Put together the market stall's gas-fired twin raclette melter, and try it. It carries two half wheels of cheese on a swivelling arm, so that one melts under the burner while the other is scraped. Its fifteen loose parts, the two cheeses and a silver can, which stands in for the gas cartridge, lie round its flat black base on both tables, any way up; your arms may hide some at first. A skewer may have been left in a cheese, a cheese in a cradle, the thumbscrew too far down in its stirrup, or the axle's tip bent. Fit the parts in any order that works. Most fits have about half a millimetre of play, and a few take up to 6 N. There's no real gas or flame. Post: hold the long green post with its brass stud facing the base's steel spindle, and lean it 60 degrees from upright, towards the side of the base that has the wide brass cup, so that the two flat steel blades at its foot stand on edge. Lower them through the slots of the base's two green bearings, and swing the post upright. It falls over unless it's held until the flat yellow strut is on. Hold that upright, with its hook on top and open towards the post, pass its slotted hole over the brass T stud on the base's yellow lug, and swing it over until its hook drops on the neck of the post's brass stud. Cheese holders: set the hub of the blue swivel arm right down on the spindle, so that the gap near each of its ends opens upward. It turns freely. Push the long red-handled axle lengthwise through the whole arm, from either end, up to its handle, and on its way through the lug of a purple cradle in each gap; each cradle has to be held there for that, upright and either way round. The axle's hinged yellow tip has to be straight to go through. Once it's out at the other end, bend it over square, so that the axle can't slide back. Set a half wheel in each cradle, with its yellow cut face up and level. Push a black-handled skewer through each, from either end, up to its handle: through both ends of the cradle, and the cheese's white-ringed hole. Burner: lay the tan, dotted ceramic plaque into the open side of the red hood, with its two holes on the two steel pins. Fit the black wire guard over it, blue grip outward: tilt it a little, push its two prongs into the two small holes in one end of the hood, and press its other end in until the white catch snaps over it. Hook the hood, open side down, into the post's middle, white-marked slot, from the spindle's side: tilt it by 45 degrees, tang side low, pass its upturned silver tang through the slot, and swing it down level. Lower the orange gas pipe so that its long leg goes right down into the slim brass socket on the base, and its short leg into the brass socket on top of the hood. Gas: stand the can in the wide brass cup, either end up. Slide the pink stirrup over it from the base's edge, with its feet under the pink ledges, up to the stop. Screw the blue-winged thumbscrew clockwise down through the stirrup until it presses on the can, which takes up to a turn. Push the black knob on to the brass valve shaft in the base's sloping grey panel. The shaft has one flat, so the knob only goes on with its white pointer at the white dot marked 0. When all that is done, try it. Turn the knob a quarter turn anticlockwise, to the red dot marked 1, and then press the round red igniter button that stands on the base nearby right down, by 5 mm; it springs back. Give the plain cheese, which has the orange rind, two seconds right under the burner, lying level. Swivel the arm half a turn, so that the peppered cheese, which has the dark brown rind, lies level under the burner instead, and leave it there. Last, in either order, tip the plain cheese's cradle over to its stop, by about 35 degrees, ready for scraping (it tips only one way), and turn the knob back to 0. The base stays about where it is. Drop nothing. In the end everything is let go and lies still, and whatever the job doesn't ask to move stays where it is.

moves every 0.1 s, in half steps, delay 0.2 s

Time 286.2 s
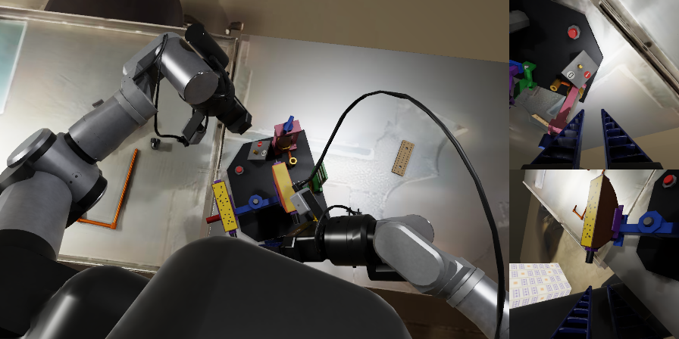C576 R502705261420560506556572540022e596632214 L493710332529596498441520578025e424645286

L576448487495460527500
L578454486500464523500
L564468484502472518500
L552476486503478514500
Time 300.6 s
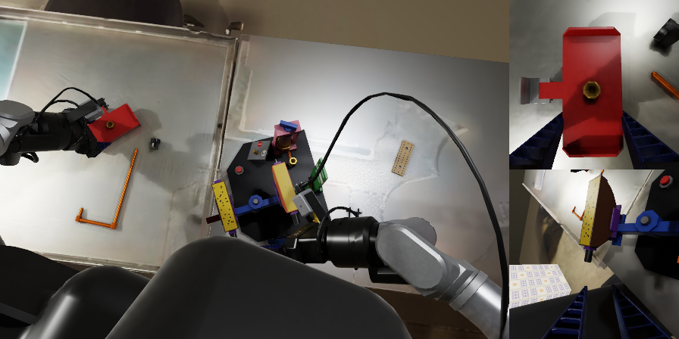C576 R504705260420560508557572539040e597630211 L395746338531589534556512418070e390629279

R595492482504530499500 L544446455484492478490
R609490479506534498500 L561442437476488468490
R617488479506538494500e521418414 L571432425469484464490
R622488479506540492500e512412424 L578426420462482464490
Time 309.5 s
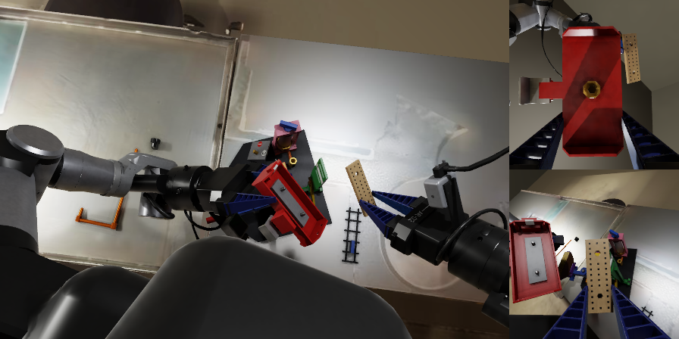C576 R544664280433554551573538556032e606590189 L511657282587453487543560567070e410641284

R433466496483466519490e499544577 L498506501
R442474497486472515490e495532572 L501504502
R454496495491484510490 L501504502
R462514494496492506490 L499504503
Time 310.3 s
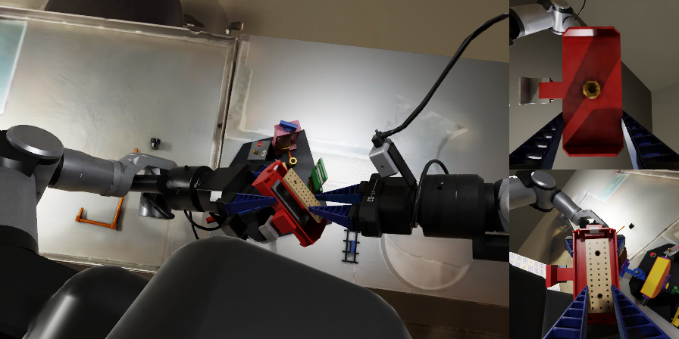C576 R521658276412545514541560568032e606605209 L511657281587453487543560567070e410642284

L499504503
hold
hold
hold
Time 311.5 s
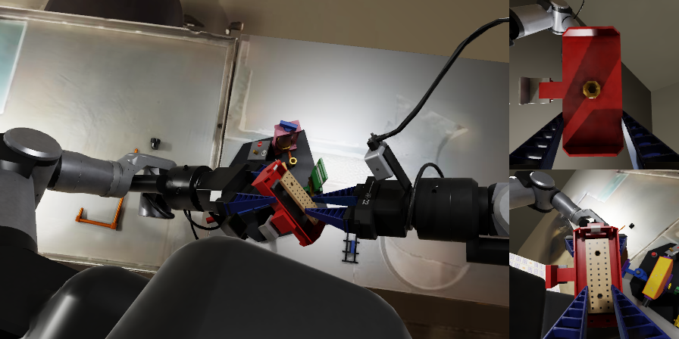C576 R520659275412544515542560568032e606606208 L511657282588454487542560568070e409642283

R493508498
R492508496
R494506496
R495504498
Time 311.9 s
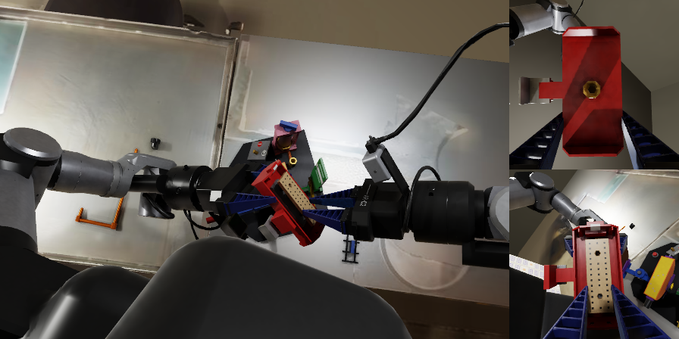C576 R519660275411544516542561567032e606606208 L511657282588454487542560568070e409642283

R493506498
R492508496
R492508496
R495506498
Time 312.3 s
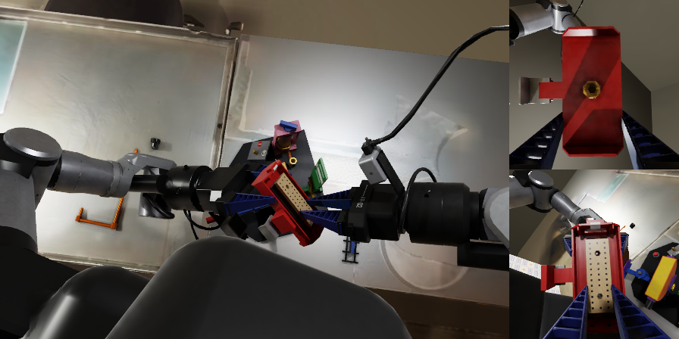C576 R518661274411544516542561567032e606607208 L511657282588454487542560568070e409642283

R495504498
R497504499
hold
hold
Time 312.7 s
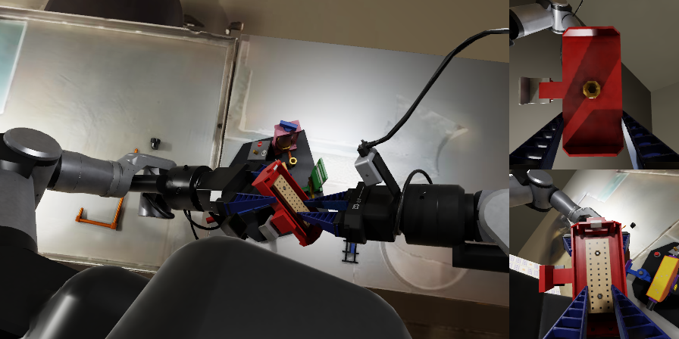C576 R517662274411544516542561567032e606608208 L511658282588454487542560568070e409642283

hold
R500500500500500500514
R500500500500500500507
hold
hold
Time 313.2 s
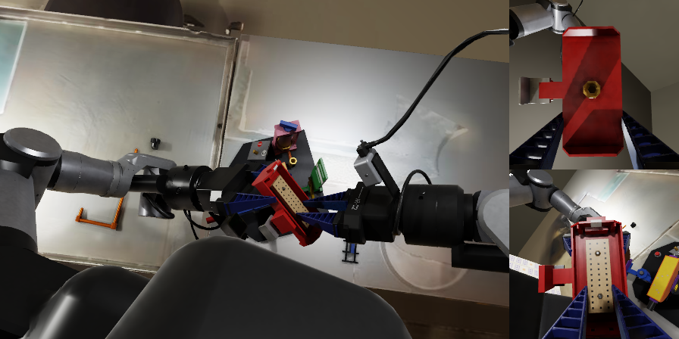C576 R517662274411544515542561567037e606608208 L511658282588454487542560568070e409642283

hold
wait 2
R512494498
R524488496
R547480494
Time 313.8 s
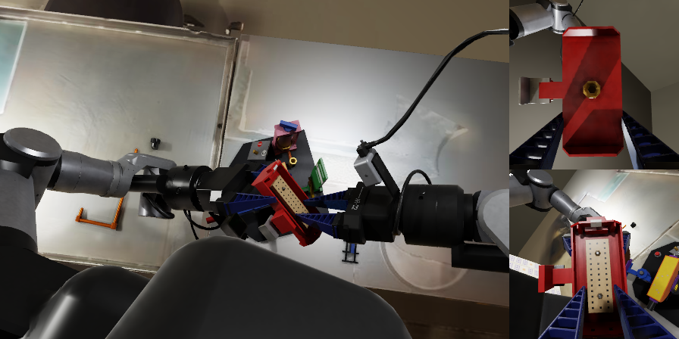C576 R517662273411543515542561567039e606607208 L511658282588454487542560568070e409642283

R560474490
R566504488492502490500
R564532484484504484500
R577558478474506479500
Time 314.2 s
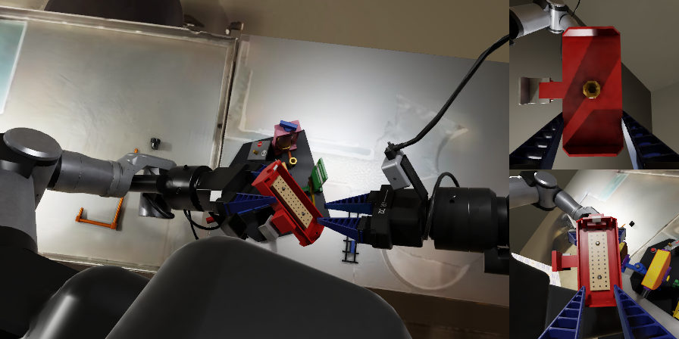C576 R525659272411543515541561567039e607604204 L511658282588454487542560568070e409642283

R590576473467508473500
R593588474465510466500
R588594474462512464500e497492528
R575598478464516462500e496500537
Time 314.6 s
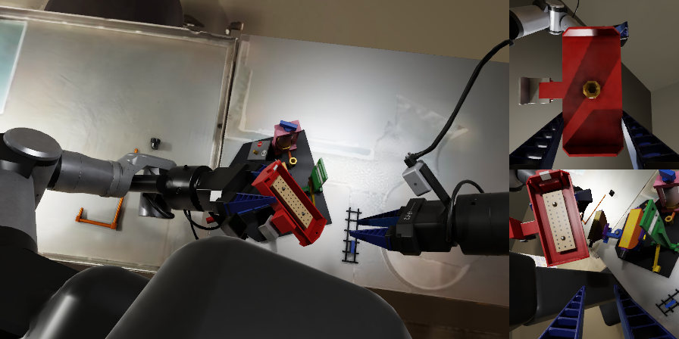C576 R544673266422562507557565551039e607601204 L511658282588454487542560568070e409642283

R571604480462518456500
R550604487466520457500
R539604491468520456500
R518604498472520455500
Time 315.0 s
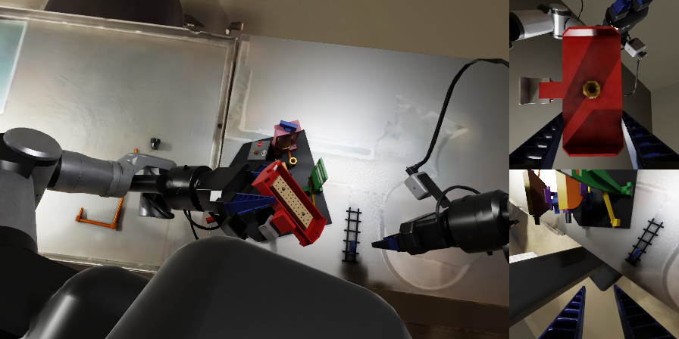C576 R560695261445583495580554525039e605603212 L511658282588454487542560568070e409642283

R508604504473522452500
R492594507479520457500e452534593
R487584511482520460500e440534590
R485566512487514469500
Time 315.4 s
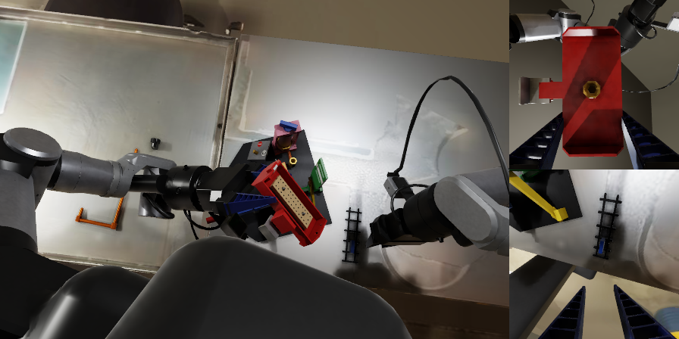C576 R564717260474595483597526500039e599611227 L511658282588454487542560568070e409642283

R484552510492512475500
R492534507496508482500
R494520506496504489500
R499508504498502494500
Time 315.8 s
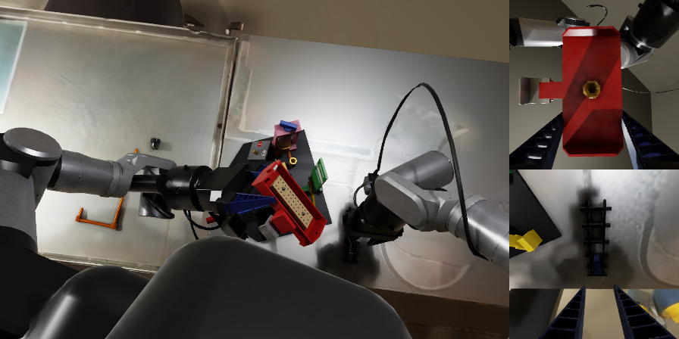C576 R560731262493597476599504488039e588618241 L511658282588454487542560568070e409642283

hold
hold
hold
hold
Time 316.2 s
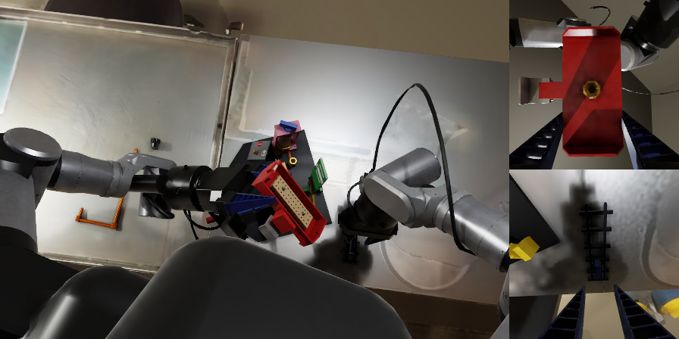C576 R560732263496597475599500487039e586620243 L511658282588454487542560568070e409642283

R501508497500500500485
R501518496498500501485
R499528492497502499493
R497532491497502499500
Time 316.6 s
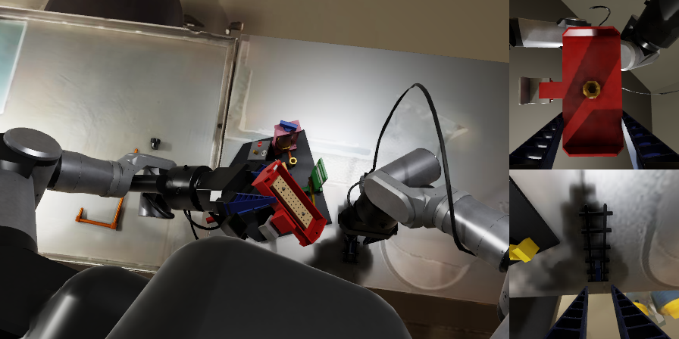C576 R560733263496597475599501487028e585621243 L511658282588454487542560568070e409642283

R499532490
R501530491
R501524491
R499518492
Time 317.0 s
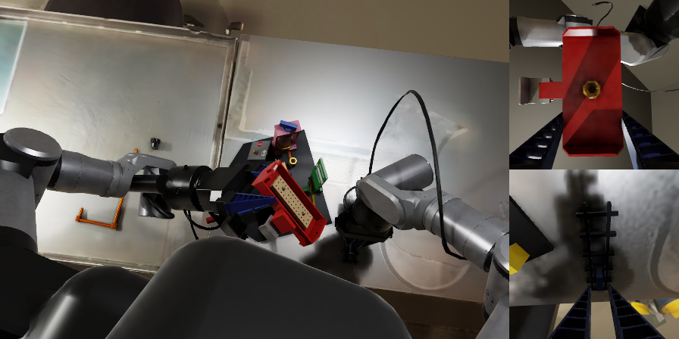C576 R560739261496597474599500486025e583625243 L511658282588454487542560568070e409642283

R499510496
R499504498
hold
hold
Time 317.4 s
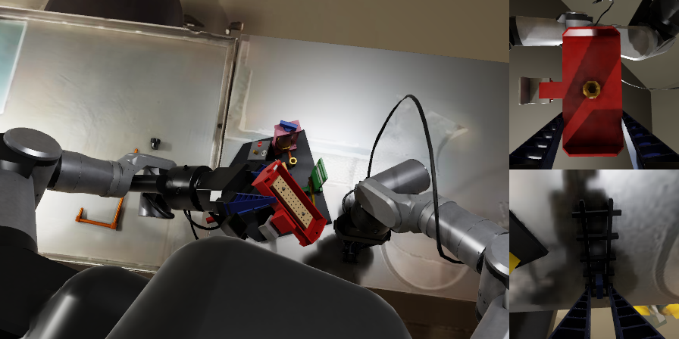C576 R559742260496597474599500486025e582627243 L511658282588454487542560568070e409642283

R500502500500500500475
R500500500500500500475
R500500500500500500489
R500500500500500500493
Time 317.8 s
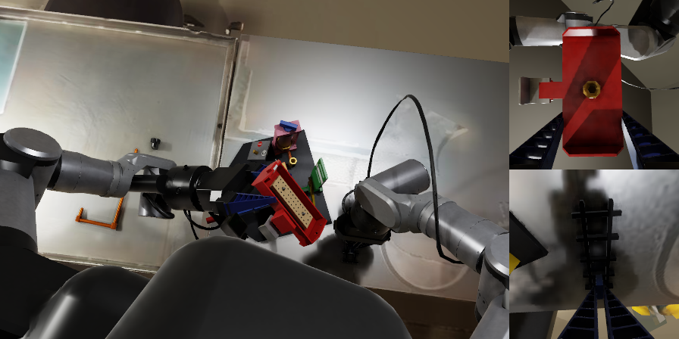C576 R559743260496597474599500486009e582627243 L511658282588454487542560568070e409642283

R500500500500500500493
R500500500500500500493
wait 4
R500486500 L500498500511496501490
R500474500 L499496498524494502490
R503450508501504510493 L501492496541492503490
R505432513502506518493 L502488493556488504490
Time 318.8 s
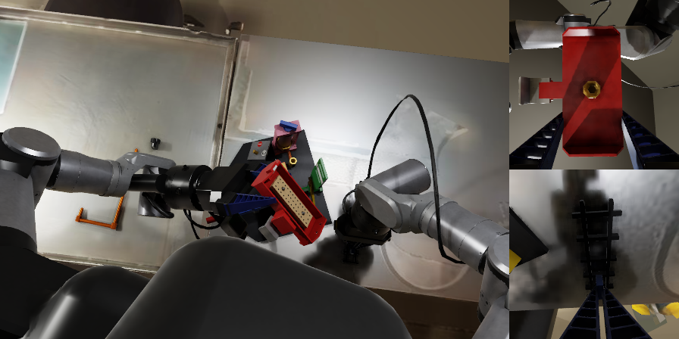C576 R560741260496597474599500486008e583625242 L511658282588455486540557572070e408641284

R514412527505514532493 L501488496556488504490
R511398532507518546493 L501488496551490501490
R526392538510524547493 L501490497536494500490
R521390537511528549493 L501492497522496501490
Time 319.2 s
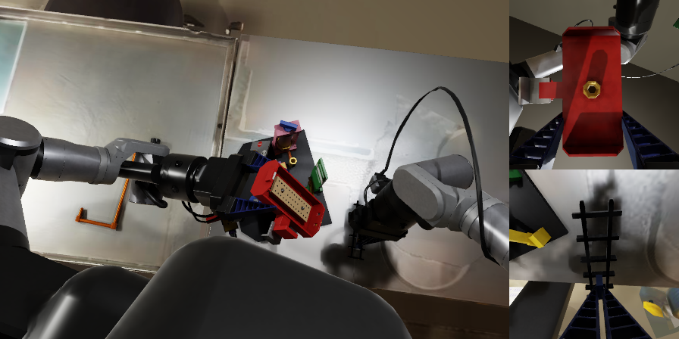C576 R560725263476594477596520480008e592618237 L511657281591466477532525591070e404636286

R522390539513532549493e529468460 L501494497511498501490e490498495
R521392537512532547493e521472469 L501494497
R522398535512534542493
R518398534514536542493
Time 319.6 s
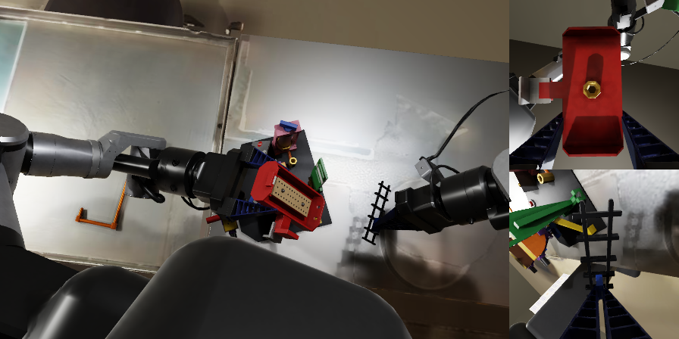C576 R563701271439579493576556465008e600611226 L511656280592470475530512595070e402634286

R515400531512540542493
R513400531512542540493
R511404526510542537493e519468438
R505406526510544535493e519458432
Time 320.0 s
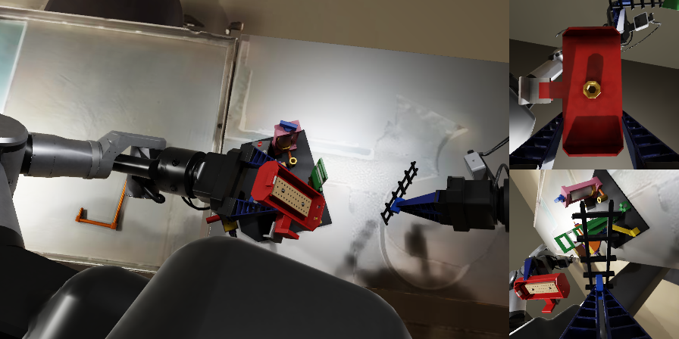C576 R566679278419555520542579455008e604608216 L511655280592470475530512595070e402634286

R501414521504546530493
R496414520502548529493
R491414518499548528493
R486418515495548527493
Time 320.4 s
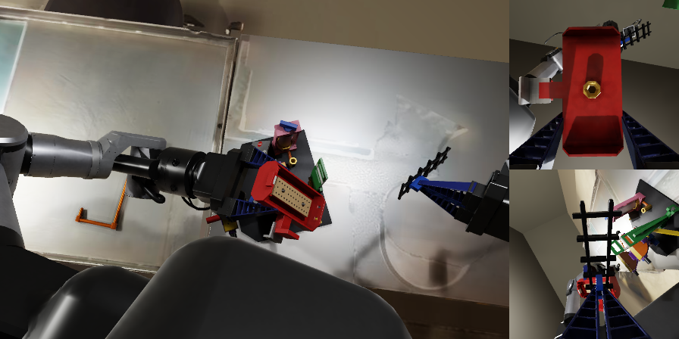C576 R568661285420535548509587452008e607602204 L511655280592470475530512595070e402634286

R479424513488548525493
R474430511483548523493
R465436508476544521493
R457440504467540522493
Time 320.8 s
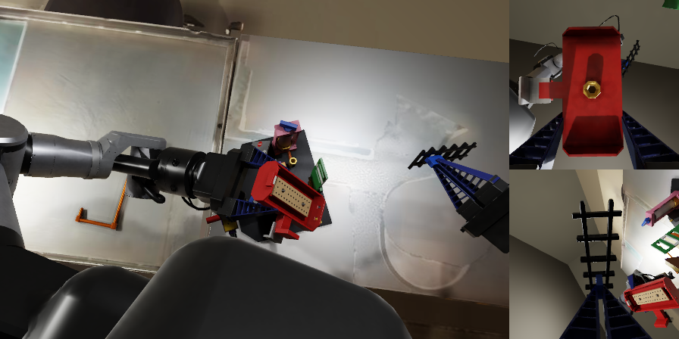C576 R567641291443523579468582453008e605584187 L511655280592470475530512595070e402634286

R449446501464530523493
R442456497459524523493
R449470499466512518493
R453482497475500513493
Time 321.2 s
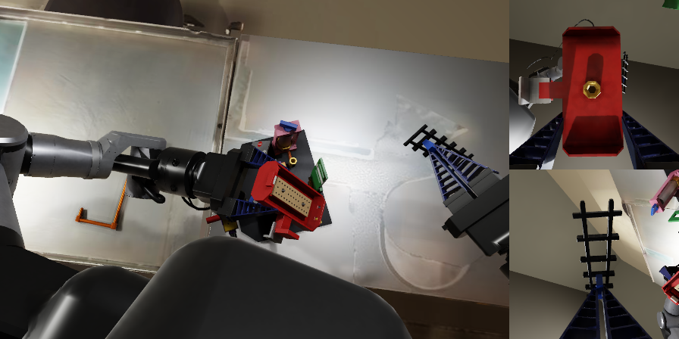C576 R561631292462538585441561447008e597567180 L511655280592470475530512595070e402634286

R467494497477500512493
R465492495477500512493
R443502488469490521493
R422512482464478529493
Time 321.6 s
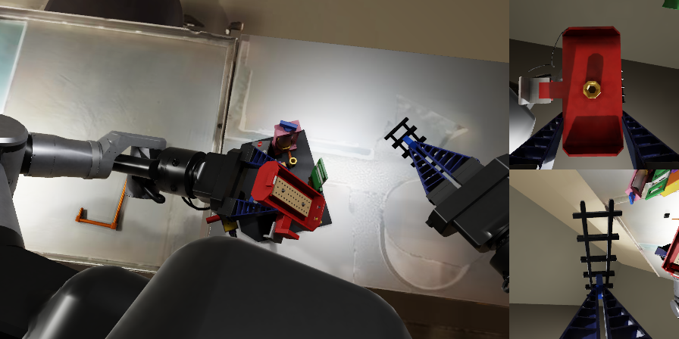C576 R552627291460550577432541439008e593558182 L511655280592470475530512595070e402634286

R421530479464470531493
R418538476471464533493
R417546474481462536493
R419550473487460536492
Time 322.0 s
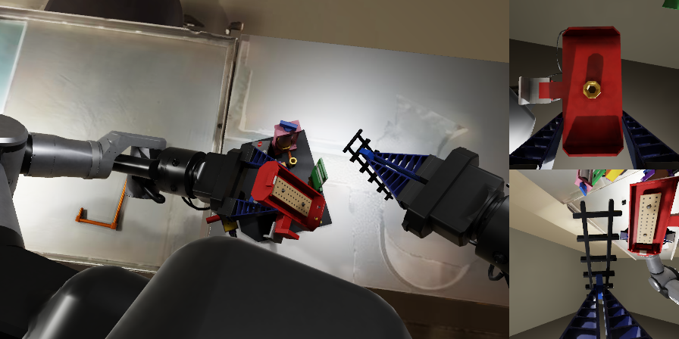C576 R536631287437556554440509421008e590552198 L511655280592470475530512595070e402634286

R428550476491466530493e504556621
R440548480496472527493e495558608
R456542488497482516492
R467540497496494506493
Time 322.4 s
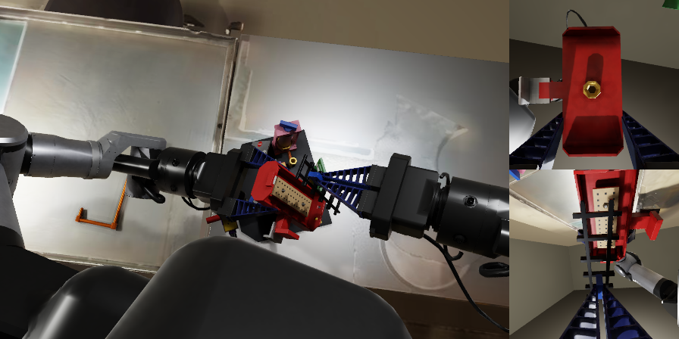C576 R519641281414541529464490407008e593562221 L511655280592470475530512595070e402634286

R477528502
R485520501500498500493
R494508502
hold
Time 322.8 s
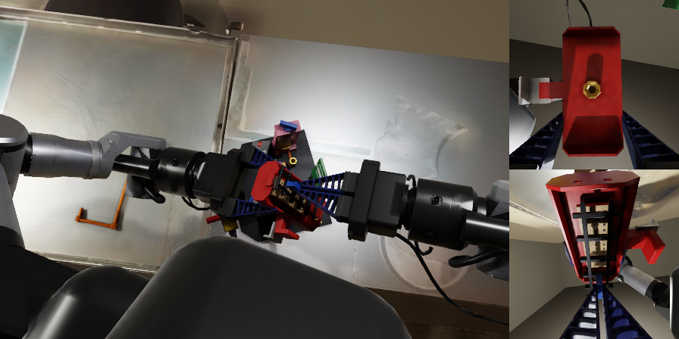C576 R513648280410538524470487406008e592569231 L511655280592470475530512595070e402634286

hold
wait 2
R498502501
R500504500499500498493
R502506499
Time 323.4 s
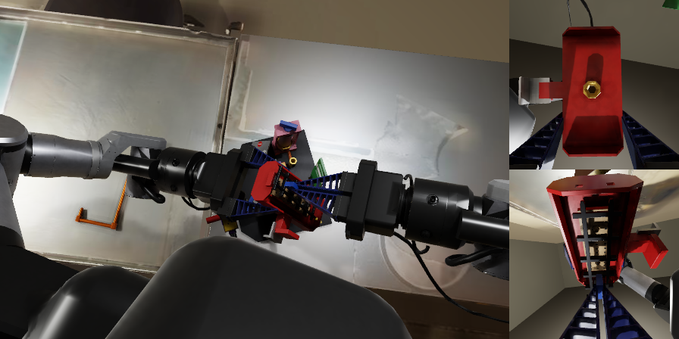C576 R513649280410538524470487405008e592570232 L511655280592470475530512595070e402634286

R502506499499500496492
R504508499
R503506497
R503508497
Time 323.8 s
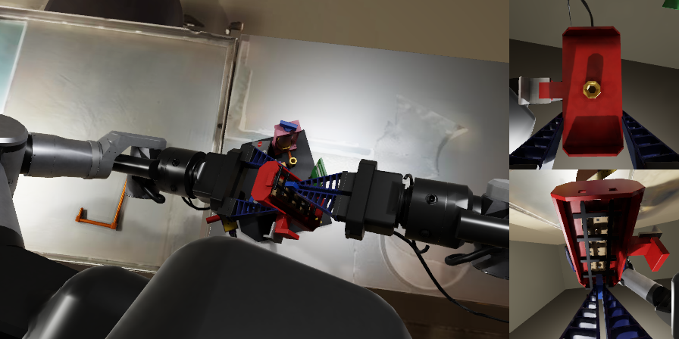C576 R513650280411539524469488406008e592570232 L511655280592470475530512595070e402634286

R503506497
R503504497
R504504499
R506504498
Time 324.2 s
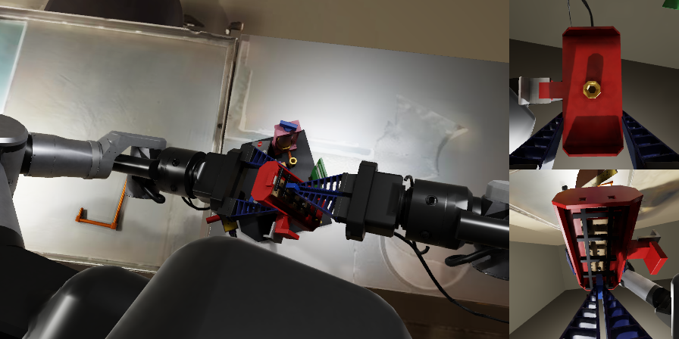C576 R514651280411540523469488406008e592570232 L511655280592470475530512595070e402634286

R504506499
R504506499
R504504499
hold
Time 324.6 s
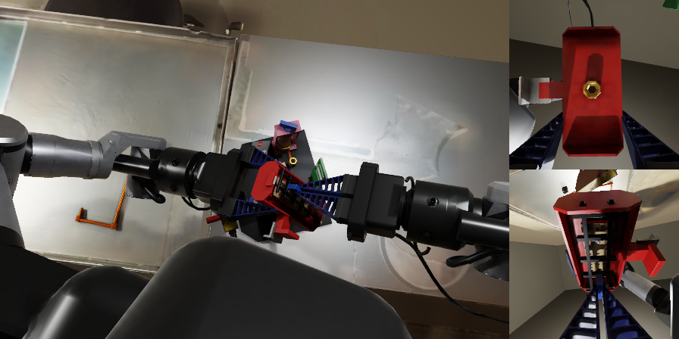C576 R514652279411540523470487406008e592571232 L511655280592470475530512595070e402634286

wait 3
R498504501499498496492
R496504499497498492493
R494504500497498491492
R494504502497498491493
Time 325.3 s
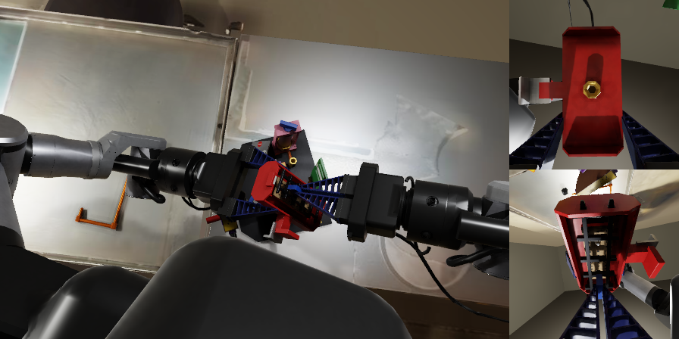C576 R514652279412541522470487405008e592570233 L511655280592470475530512595070e402634286

R494506502499498490492
R494506500499500492492
R494506500497500491493
R494506502497500491493
